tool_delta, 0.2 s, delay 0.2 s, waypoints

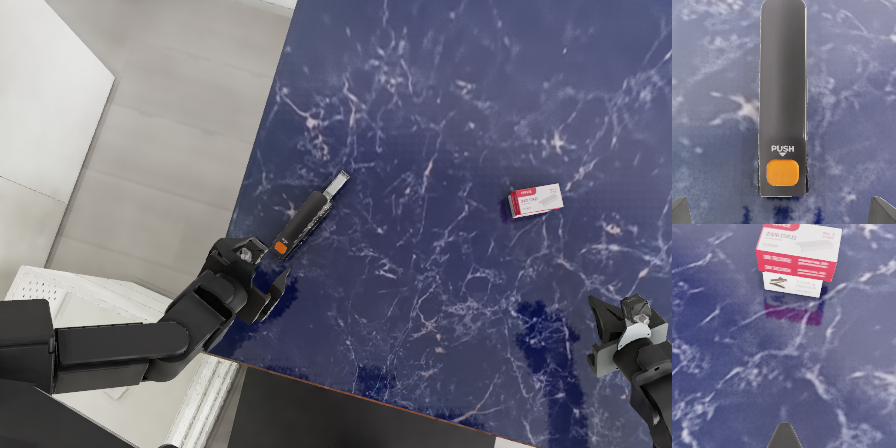R 369 983 14, -28 65 71, 93 1 37, 0. L -106 1014 82, 45 70 55, 77 0 -64, 71. Camera 1111, 0 99 13, 100 0 0

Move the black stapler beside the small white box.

R500500500500500500500 L494500512500500500501
